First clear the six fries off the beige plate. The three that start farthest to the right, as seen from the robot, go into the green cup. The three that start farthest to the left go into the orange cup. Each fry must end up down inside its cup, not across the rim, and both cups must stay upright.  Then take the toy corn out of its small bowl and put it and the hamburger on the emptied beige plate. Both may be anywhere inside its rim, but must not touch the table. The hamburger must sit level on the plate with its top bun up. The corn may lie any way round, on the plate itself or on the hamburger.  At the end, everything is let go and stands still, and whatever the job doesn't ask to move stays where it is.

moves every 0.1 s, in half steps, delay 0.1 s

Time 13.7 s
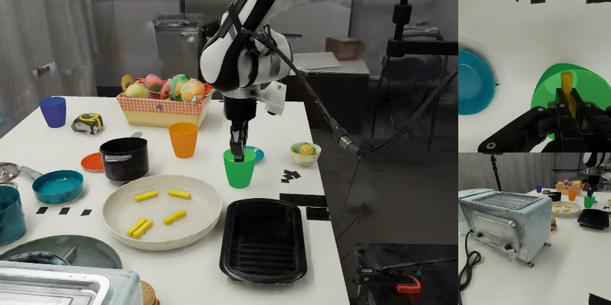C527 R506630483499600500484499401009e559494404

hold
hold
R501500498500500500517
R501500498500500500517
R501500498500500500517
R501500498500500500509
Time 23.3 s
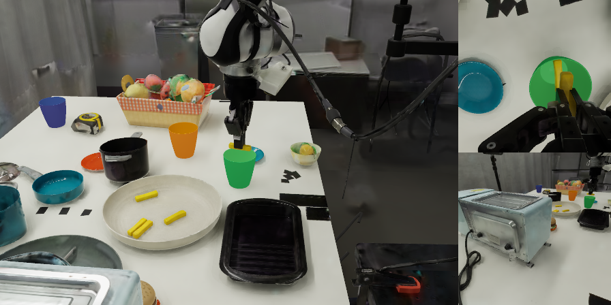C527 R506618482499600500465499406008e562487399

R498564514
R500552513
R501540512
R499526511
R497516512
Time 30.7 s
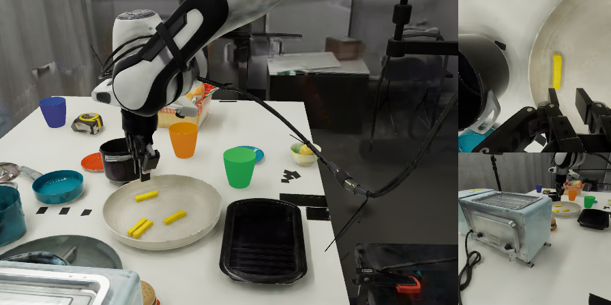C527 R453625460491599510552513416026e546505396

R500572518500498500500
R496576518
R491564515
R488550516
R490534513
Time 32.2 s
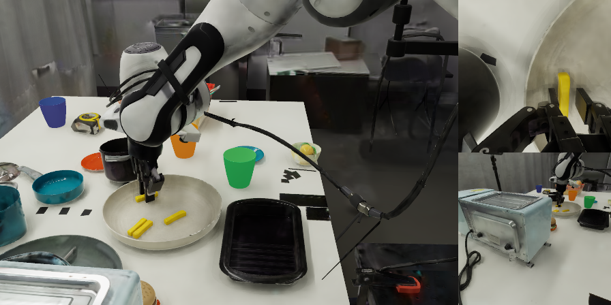C527 R453640463491599510552513416026e543514399

hold
R504498497
R504498497
R504498497
R504498497
R504498497
R504498497
R504498497500500500474
R504498497500500500474
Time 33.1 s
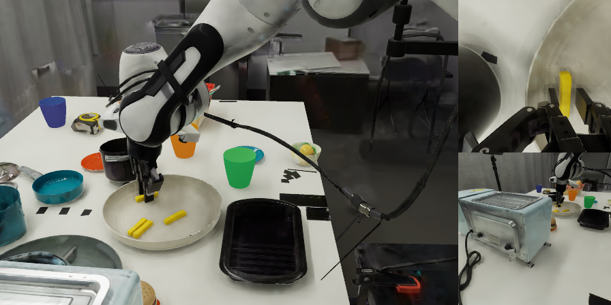C527 R453640463491599510553514416024e543514399

R504498497500500500476
R504498497500500500486
R504498497500500500491
R504498497500500500491
R504498497500500500491
R504498497
R504498497
hold
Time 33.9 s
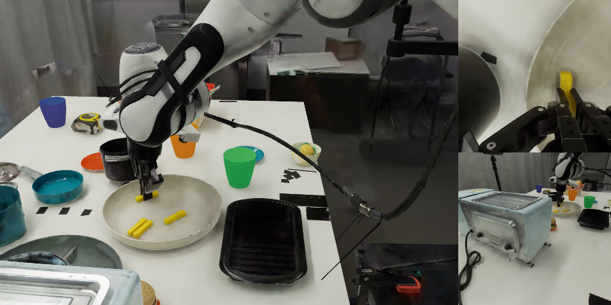C527 R453640463491599510553513416008e543514399

hold
R500478500
R497456501
R499406502
R502364501499500497491
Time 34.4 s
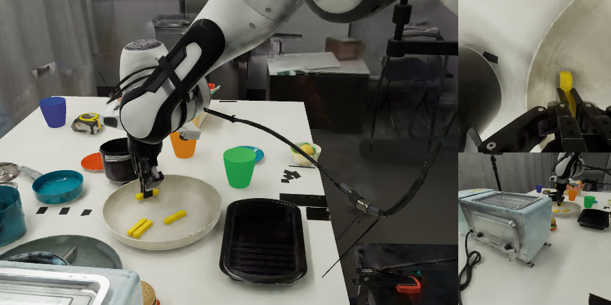C527 R453637463490599510553514416008e544511399

R540342510494500495491
R575338520493500492491
R625382539489500490491
R661428552487500490491
R683470558486500491491
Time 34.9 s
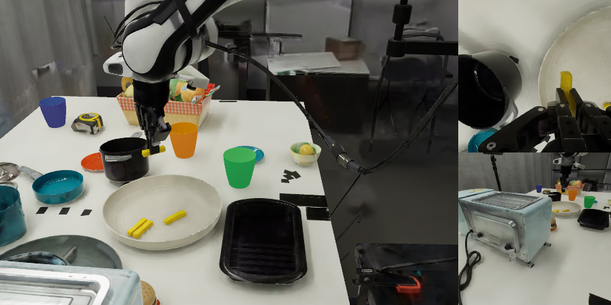C527 R461611468493599508554511416008e553496398

R686490557486502493491
R674500549485502495491
R660502545486502496491
R622514531489502499491
R589526522491500500491
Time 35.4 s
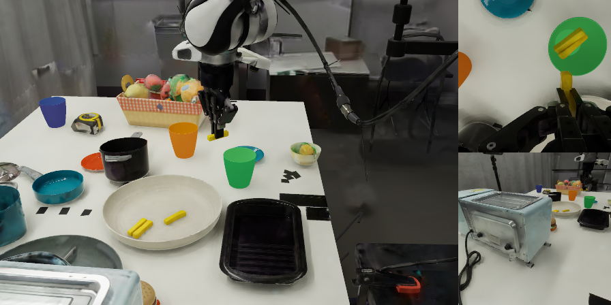C527 R496610481500600502554502416008e566486402

R548538511
R518548509
R497554507
R487562509502502505491
R483564512502504505491
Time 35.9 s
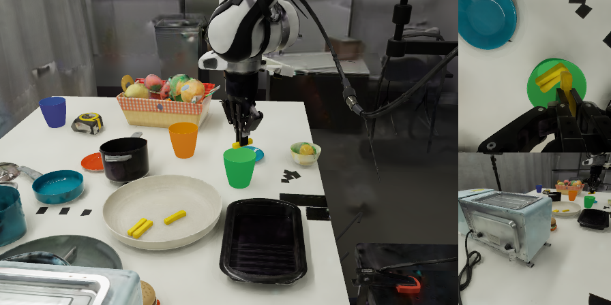C527 R507616481502600498555498416008e569485404

R483566512502504505491
R484554510502504505491
R485544508501504507491
R484528510501504507491
R483516512501504507491
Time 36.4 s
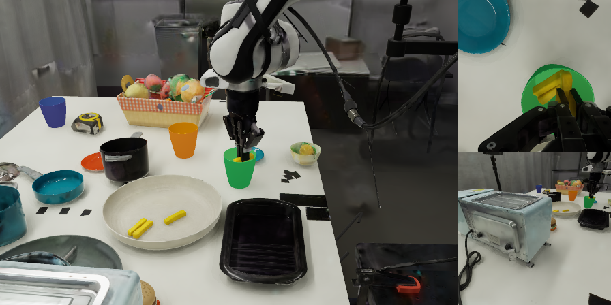C527 R508625480502600498554498416008e566489406

R482510514500502504491
R482508514
R484508515
R487508514
R490506511
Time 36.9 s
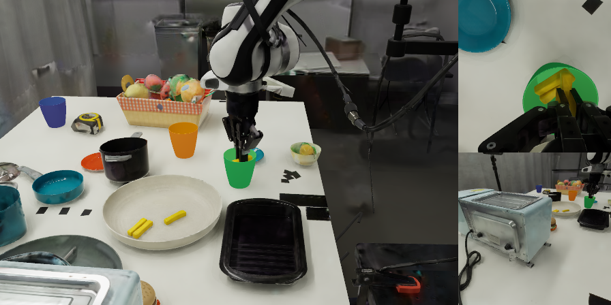C527 R507626481500600498554499416008e566490407

R494504508
R498502504
hold
hold
R503496499
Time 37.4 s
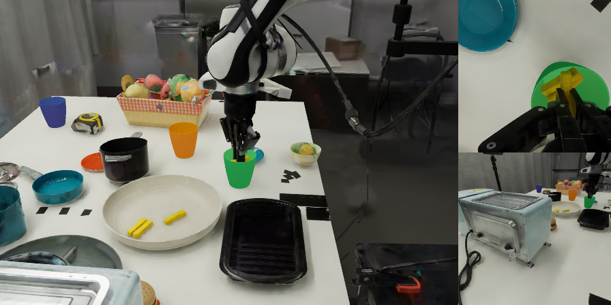C527 R506627482499600499554499416008e565491408

R503496499
R504496497
R502498496
R502498496
R502498496
R502498496
R502498496500500500514
R502498496500500500512
R502498496500500500512
R502498496
R504498497
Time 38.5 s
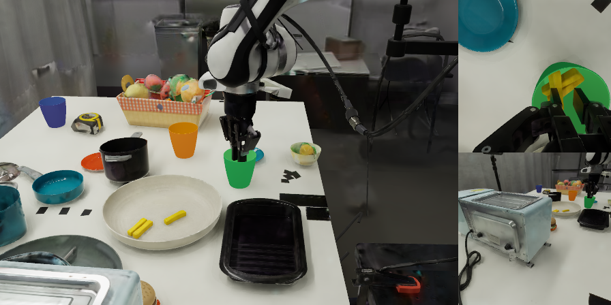C527 R506627482499600499554499416021e565491408

R504498497
R504498497
R504498497
R504498497
R504498497
hold
R500476500
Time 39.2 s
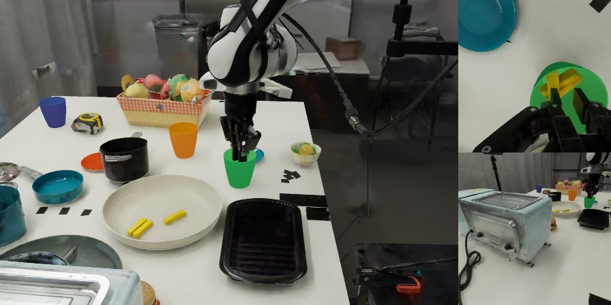C527 R506627482499600499554499416021e566491407

R500454500
R487412485500498500500
R476380467498496499500
R441402424499490497510
R412438386501484498510
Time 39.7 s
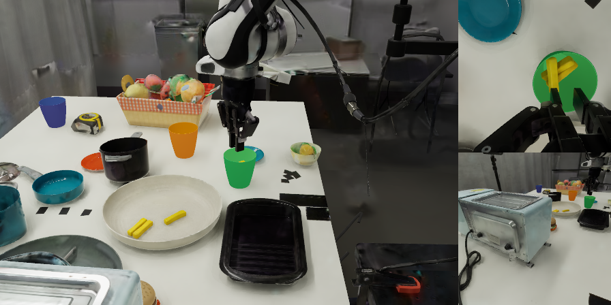C527 R503616480498600498555500416021e567486404

R392486358502480496508
R386520349503478495500
R391550365503480493500
R398568383504482495500
R415578418506488496500
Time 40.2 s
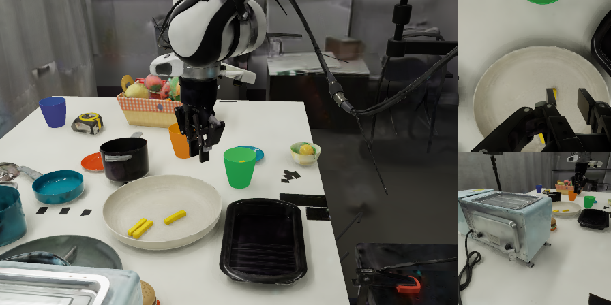C527 R483612452498600496566498425030e564482394

R430580447507492499500
R445568476507496499500
R452554493507498499500
R463536507507500499500
R469524514507502499500
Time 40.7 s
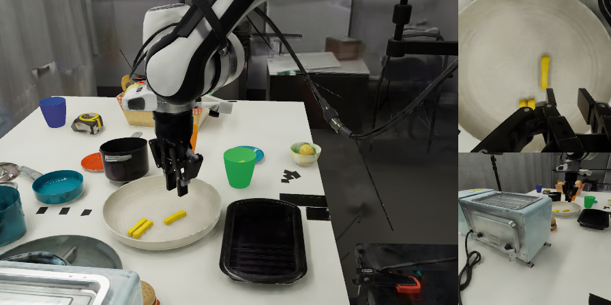C527 R474622439499600495571497430030e558487392

R474516517508502502500
R479514517506502501500
R482514516507502499500
R482514516507502499500
R482514514506502501500
